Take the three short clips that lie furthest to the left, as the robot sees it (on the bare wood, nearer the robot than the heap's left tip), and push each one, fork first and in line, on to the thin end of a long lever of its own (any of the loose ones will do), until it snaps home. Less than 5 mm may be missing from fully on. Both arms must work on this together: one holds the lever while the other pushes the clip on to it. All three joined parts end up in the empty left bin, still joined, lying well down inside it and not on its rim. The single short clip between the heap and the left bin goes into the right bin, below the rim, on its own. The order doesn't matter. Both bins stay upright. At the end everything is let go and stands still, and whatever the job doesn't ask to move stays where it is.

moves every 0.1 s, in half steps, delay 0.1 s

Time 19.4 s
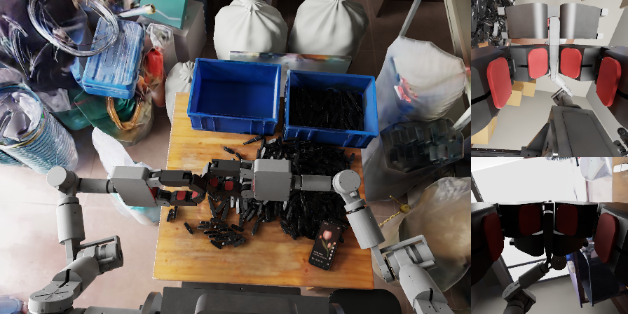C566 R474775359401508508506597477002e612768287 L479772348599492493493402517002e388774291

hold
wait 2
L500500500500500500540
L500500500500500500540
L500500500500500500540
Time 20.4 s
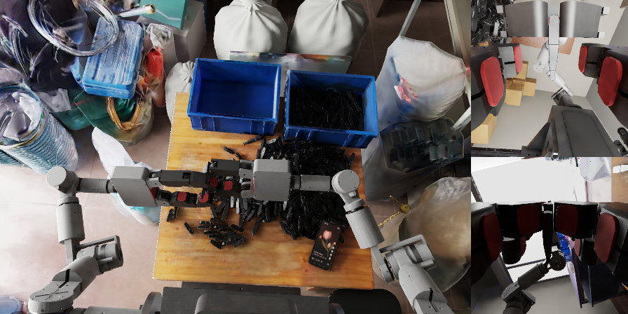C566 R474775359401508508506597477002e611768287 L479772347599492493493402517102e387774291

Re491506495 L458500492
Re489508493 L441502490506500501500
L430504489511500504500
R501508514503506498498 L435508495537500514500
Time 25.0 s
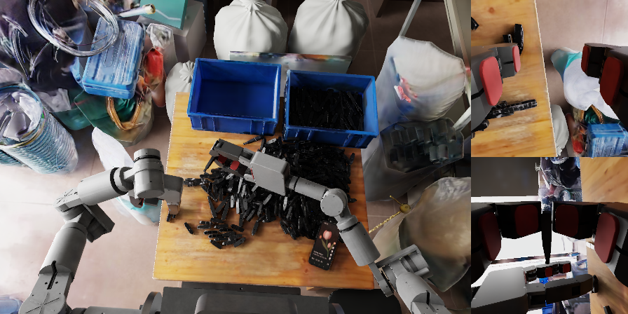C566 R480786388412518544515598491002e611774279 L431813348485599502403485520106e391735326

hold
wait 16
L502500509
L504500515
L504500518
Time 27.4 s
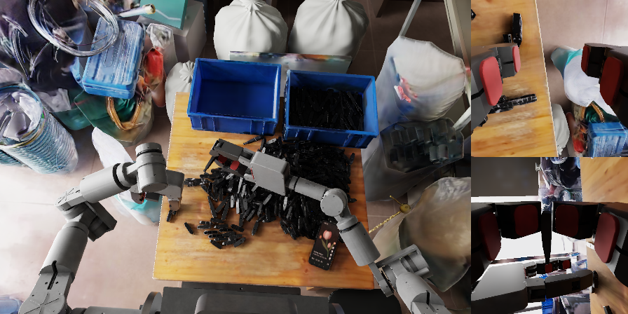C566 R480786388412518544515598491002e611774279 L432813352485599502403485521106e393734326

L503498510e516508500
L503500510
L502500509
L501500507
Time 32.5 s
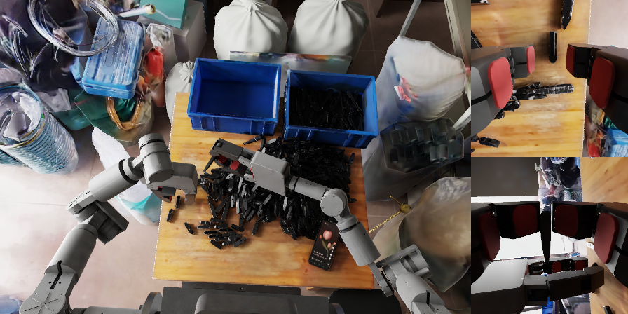C566 R480786388412518544515598491002e611774279 L450816356501600500402501518055e398739325

L500510500
L500510500500500500509
L500508500
L500504500
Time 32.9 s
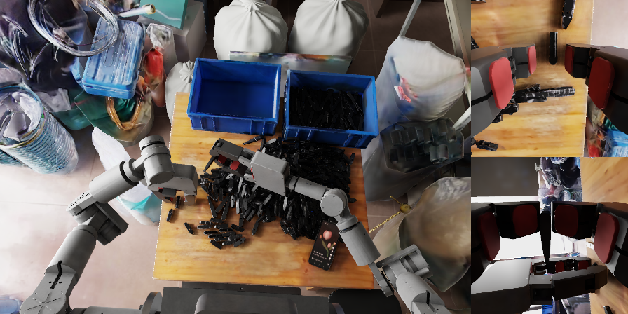C566 R480786388412518544515598491002e611774279 L450819356501600500402501518052e398740324

L500502500
L498504501500502500512e509512495
Le509510495
hold
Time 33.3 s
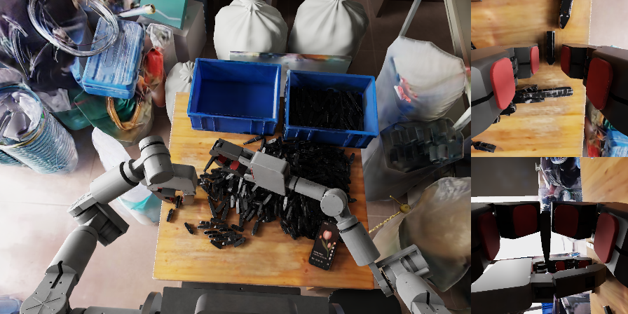C566 R480786388412518544515598491002e611774279 L450819356501600500402501518047e398741324

hold
hold
hold
hold
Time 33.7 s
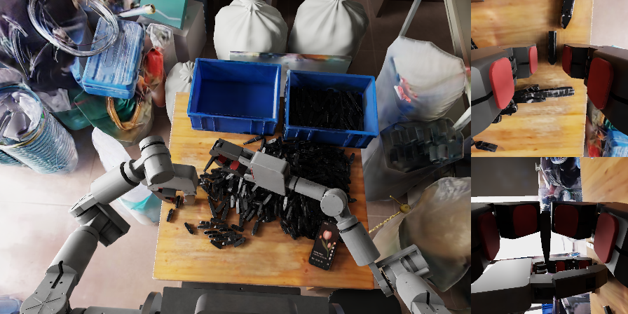C566 R480786388412518544515598491002e611774279 L450819356501600500402501518050e399741324

hold
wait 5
L502500499500500500494
L502500499498500501494
L502502499498500501488
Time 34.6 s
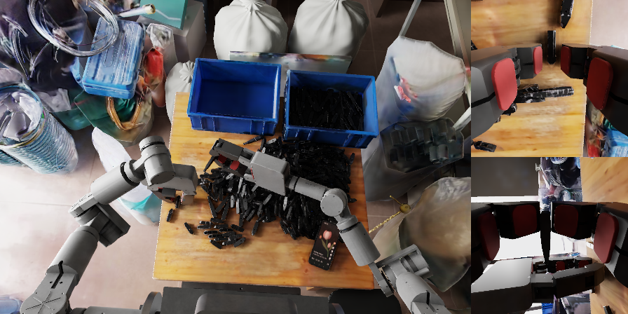C566 R480786388412518544515598491002e611774279 L450819356500600500402500518040e399742324

L500504500500502500488
L500506500500502500490
L502506499500500500491
L500504500500500500496
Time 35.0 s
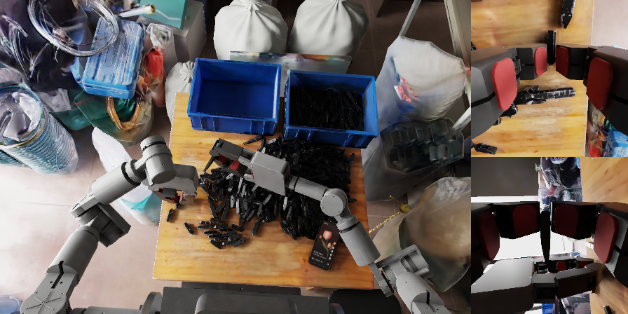C566 R480786388412518544515598491002e611774279 L450820356500600499402500519009e399742324

hold
L500490500
L502480499500500500504
L499460498500488500500
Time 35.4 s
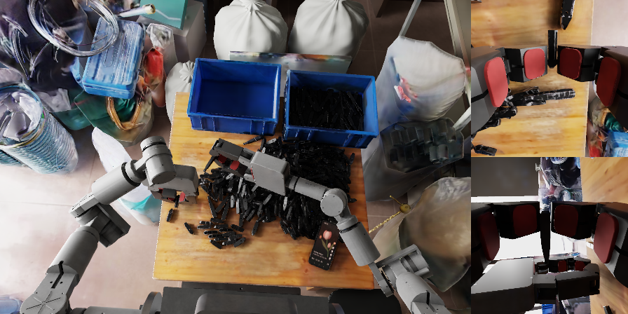C566 R480786388412518544515598491002e611774279 L450820356500600499402500519002e399741324

L498442497500478500500
L494448492497454500500
L493460488496432498500
L492472486495418497500e487492503
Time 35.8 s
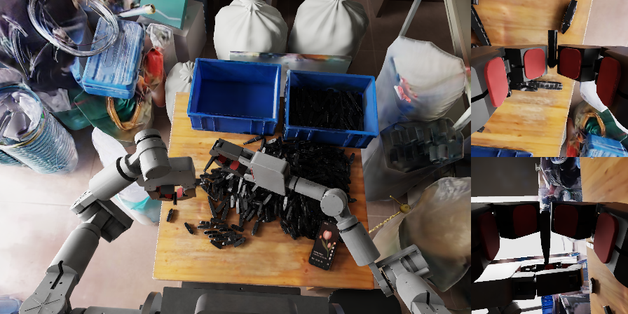C566 R480786388412518544515598491002e611774279 L449809355501600499400501492002e401738325

L489478483495414497500e477492503
L489478483495414497500
L490478485493412498500
R486502498 L489478483492412499500e484490502
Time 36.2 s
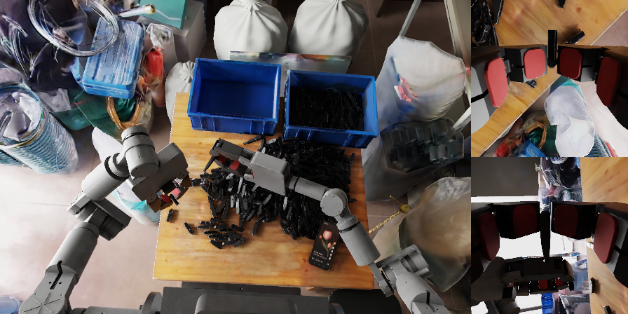C566 R480786388412518544515598491002e611774279 L447804352505600497425501433002e398737325

R472506497 L489478483492414499500e471482505
R444512493 L490478485492412499500
R420520489e451498503 L489478486490412500500
R412520485e448496502 L488478484490412500500e476486501
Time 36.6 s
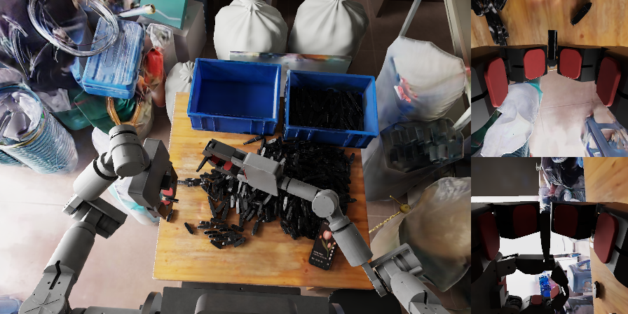C566 R472787387412517544515598491002e605774279 L444799348508600495483496401002e395736325

R414518484 L489480483490414500500e464478503
R434512478 L488478484487414500500
R452506471 L490478485486414501500
R476504478 L492480486486416501500e473480501
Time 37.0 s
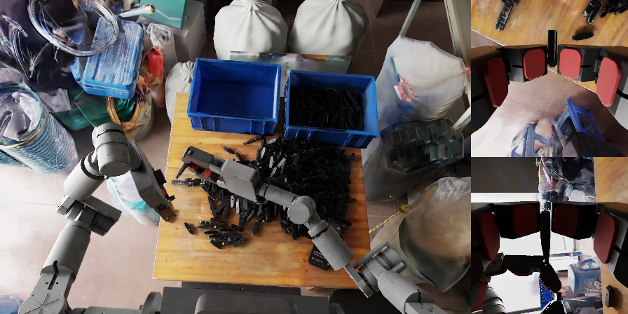C566 R456790382412517544515599492002e595774279 L442795345512599493547488413002e391734325

R492502486 L493480488487420500500e457472500
R497500492 L501484502490444500500
L508490517493466501500
L510496520497484500500e487470505
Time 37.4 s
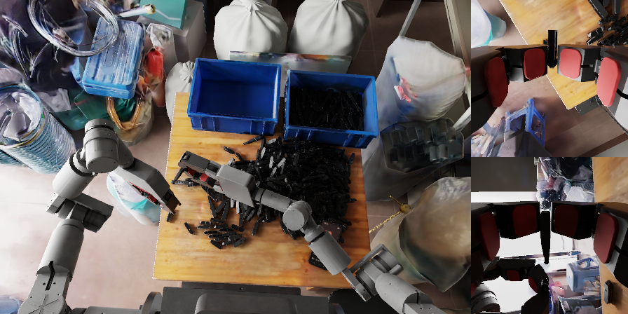C566 R454792379412518544516598491002e593775276 L441791344515599492583483447002e387731325

L508498517e481470505
L506498508
Re509498505
Re509498505
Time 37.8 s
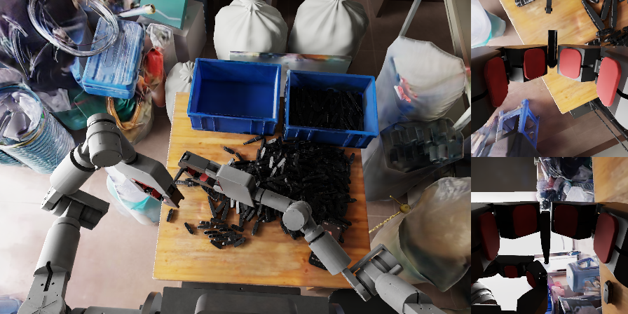C566 R453792379412518544516598491002e593775276 L443791347516598492585482451002e385727326

hold
hold
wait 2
L499502506500504500500
L499504511503510500500
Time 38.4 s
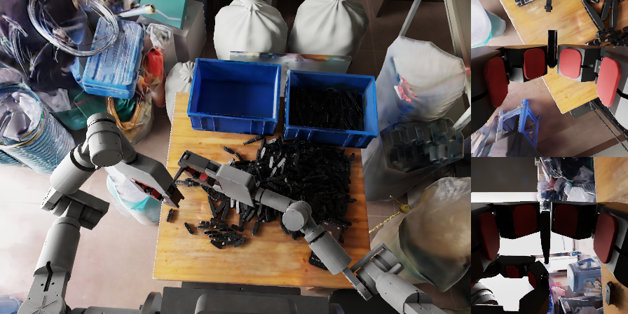C566 R453791379412518544515598491002e594775277 L443791347516598492585482450002e385727326

L500504516503510500500
L501502517502508499500
L502502516e496486501
L504502512500502500500e500486503
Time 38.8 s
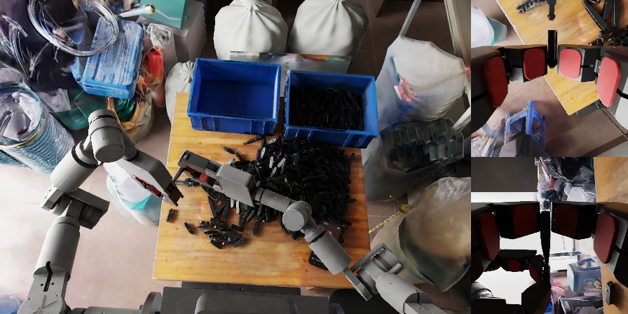C566 R453791379412518544515598491002e594775277 L443792350516598492582482445002e385726327

L505500509
L505498509
L501500507
L499500506
